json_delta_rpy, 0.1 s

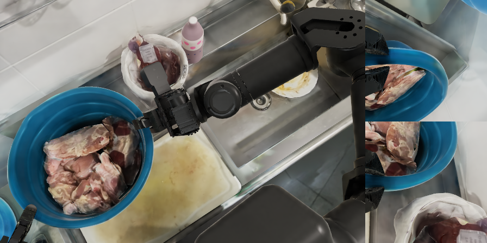R 457 3 438, 41 29 -86, 0 -95 -32, 19. L 404 373 440, 61 -40 -68, 27 -71 66, 18. Camera 171 54 1357, 23 -15 -96, -55 -84 0

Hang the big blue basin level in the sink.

{"right": {"position": {"x": -0.4, "y": 0.1, "z": -0.2}, "rotation": {"roll": 0.0, "pitch": 0.1, "yaw": 0.0}, "grip": 0.00}, "left": {"grip": 0.00}}
